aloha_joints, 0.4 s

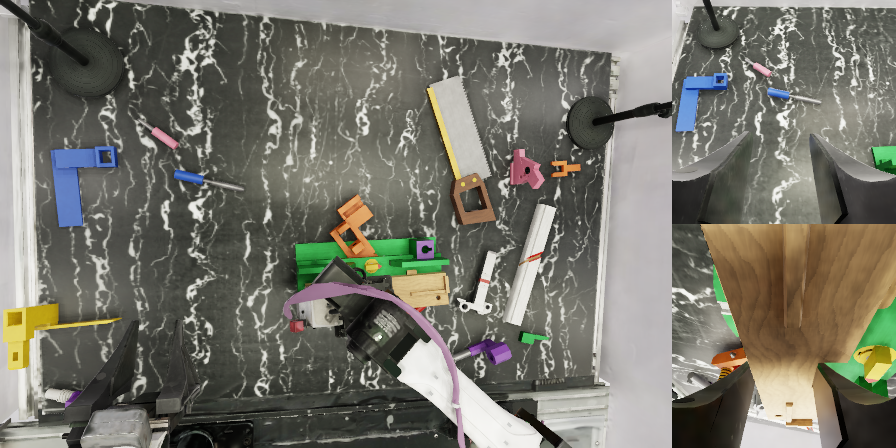R joints 48 136 120 -85 -2 -47, 277 -23 52, -15 -12 -98, 98 7 -16, 42. L joints -1 45 46 -16 -2 0, 304 303 267, 97 1 -26, 1 -100 0, 43. Camera 458 179 723, -6 -18 -98, 2 -98 18
[-0.015, 0.789, 0.805, -0.278, -0.028, -0.004, 0.47, 0.837, 2.366, 2.086, -1.477, -0.037, -0.816, 0.46]

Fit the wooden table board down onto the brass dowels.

[-0.015, 0.789, 0.805, -0.278, -0.028, -0.004, 0.48, 0.839, 2.372, 2.086, -1.446, -0.046, -0.825, 0.00]
